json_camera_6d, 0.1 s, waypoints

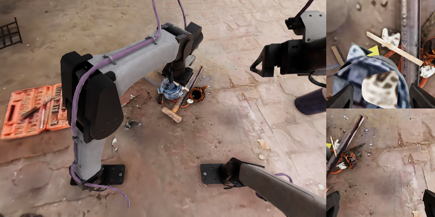R 293 -112 320, 0 -11 99, 100 -3 0, 90. L 65 -128 537, 14 18 97, 84 50 -21, 58. Camera 554, 0 -38 -92
{"right": {"position": [0.293, -0.112, 0.320], "rotation": [-0.026, -0.994, -0.110, 1.000, -0.026, 0.001], "gripper": 0.090}, "left": {"position": [0.065, -0.128, 0.537], "rotation": [0.524, -0.847, 0.084, 0.840, 0.499, -0.211], "gripper": 0.058}}

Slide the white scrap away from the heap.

{"right": {"position": [0.293, -0.112, 0.320], "rotation": [-0.026, -0.994, -0.110, 1.000, -0.026, 0.001], "gripper": 0.090}, "left": {"position": [0.064, -0.127, 0.537], "rotation": [0.520, -0.850, 0.084, 0.843, 0.496, -0.208], "gripper": 0.000}}
